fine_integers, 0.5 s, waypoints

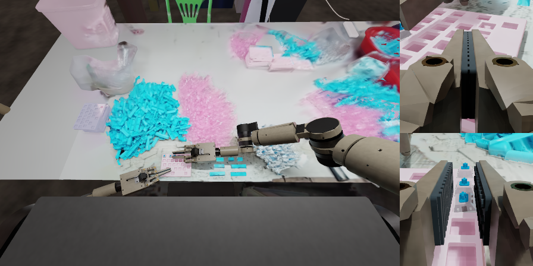R 337 115 32, -1 98 -18, 100 1 0, 13. L 269 148 24, 36 -91 -20, -93 -37 0, 0. Base. Head 0 66. Camera 172 1 640, 41 0 -91, 0 -100 -1
33698,11466,3250,-13301,-13535,-11088,1285,26908,14754,2385,16572,-11272,13446,0,0,0,0,-6,11497

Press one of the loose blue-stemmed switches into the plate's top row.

33711,11437,2928,-13333,-13495,-11055,45,26889,14745,2388,16570,-11261,13430,0,7,3,3,5,11512
